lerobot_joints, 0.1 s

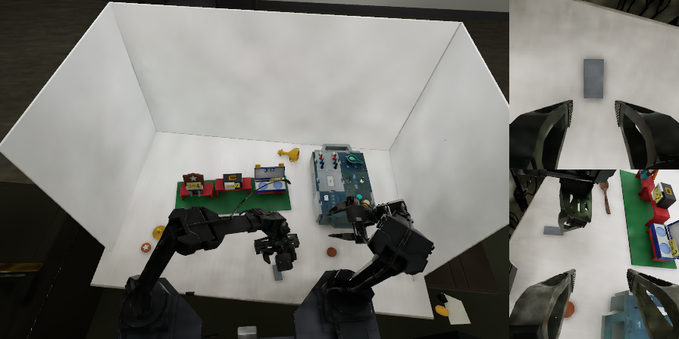R joints -43 -7 52 42 80 -161, 207 -286 183, 13 76 -64, 97 2 22, 63. L joints -63 33 8 -17 55 120, 141 -108 53, -26 -2 -97, -11 99 0, 46. Camera -167 -8 1059, 57 -4 -82, -6 -100 1
{"right_j1.pos": -43.4, "right_j2.pos": -6.9, "right_j3.pos": 51.5, "right_j4.pos": 42.1, "right_j5.pos": 80.1, "right_j6.pos": -160.6, "right_grip.pos": 94, "left_j1.pos": -63.4, "left_j2.pos": 32.8, "left_j3.pos": 7.7, "left_j4.pos": -16.8, "left_j5.pos": 55.4, "left_j6.pos": 120.2, "left_grip.pos": 70}

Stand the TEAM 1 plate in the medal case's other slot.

{"right_j1.pos": -43.4, "right_j2.pos": -6.9, "right_j3.pos": 51.5, "right_j4.pos": 42.1, "right_j5.pos": 80.1, "right_j6.pos": -160.6, "right_grip.pos": 95, "left_j1.pos": -63.6, "left_j2.pos": 34.9, "left_j3.pos": 8.3, "left_j4.pos": -17.9, "left_j5.pos": 52.8, "left_j6.pos": 121.6, "left_grip.pos": 70}
